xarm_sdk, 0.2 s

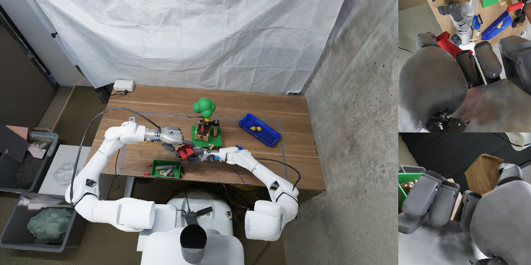R 388 129 213, -43 76 48, -20 -60 78, 38, tips -32 -143 236, -30 -191 237, -7 -141 131, 15 -145 126, 32 -145 125. L 363 99 294, 0 -39 -92, 52 -79 34, 59, tips -54 127 240, -54 198 240, -17 134 146, 1 139 144, 16 149 121. Camera -128 5 1299, 51 3 -86, 8 -100 2
right.set_servo_cartesian([387.9, 128.6, 213.3, 58.3, 24.1, -164.6])
right.set_gripper_position(337)
right.move_thumb(-32.2, -142.7, 235.6)
right.move_index(-29.6, -191.4, 237.2)
right.move_middle(-6.9, -141.1, 131.3)
right.move_ring(15.2, -145.0, 126.2)
right.move_little(31.6, -144.5, 124.8)
left.set_servo_cartesian([363.5, 98.9, 294.4, 159.9, 11.9, 28.9])
left.set_gripper_position(528)
left.move_thumb(-54.0, 127.4, 239.7)
left.move_index(-53.9, 198.1, 239.6)
left.move_middle(-17.5, 134.4, 145.9)
left.move_ring(1.3, 138.7, 143.5)
left.move_little(16.3, 149.2, 121.1)

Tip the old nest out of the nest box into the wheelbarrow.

right.set_servo_cartesian([391.9, 118.6, 221.2, 52.6, 19.6, -166.3])
right.set_gripper_position(0)
right.move_thumb(-32.2, -142.5, 235.6)
right.move_index(-29.4, -191.0, 237.1)
right.move_middle(-6.8, -141.0, 131.4)
right.move_little(31.6, -144.5, 124.9)
left.set_servo_cartesian([362.3, 61.9, 305.8, 159.8, 11.3, 27.8])
left.set_gripper_position(137)
left.move_thumb(-54.0, 127.0, 239.7)
left.move_index(-53.8, 197.7, 239.6)
left.move_ring(1.3, 138.7, 143.6)
